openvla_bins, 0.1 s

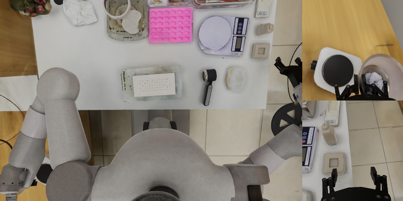R 553 -159 708, 5 -83 56, 100 4 -4, 70. L -555 372 773, -39 47 80, -92 -11 -38, 7. Camera 863, -5 19 -98

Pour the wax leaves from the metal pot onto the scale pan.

128 128 128 128 128 128 255 111 113 118 129 121 141 0
